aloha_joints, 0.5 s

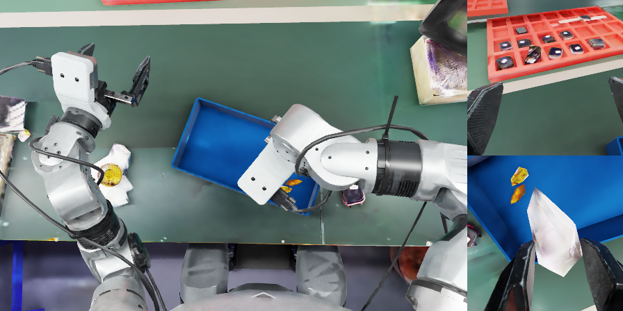R joints -78 -41 74 -21 -10 34 81, 244 -41 91, 4 2 -100, 65 76 4, 34. L joints -27 21 25 -27 4 65 -44, 372 209 169, 92 -27 -30, -28 -96 2, 82. Camera 148 7 700, 14 6 -99, 1 -100 -6
[-0.472, 0.373, 0.431, -0.479, 0.075, 1.141, -0.768, 1.00, -1.354, -0.713, 1.292, -0.362, -0.180, 0.600, 1.420, 0.42]

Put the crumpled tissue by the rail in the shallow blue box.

[-0.472, 0.373, 0.431, -0.479, 0.075, 1.141, -0.768, 1.00, -1.380, -0.667, 1.307, -0.358, -0.178, 0.622, 1.431, 0.12]
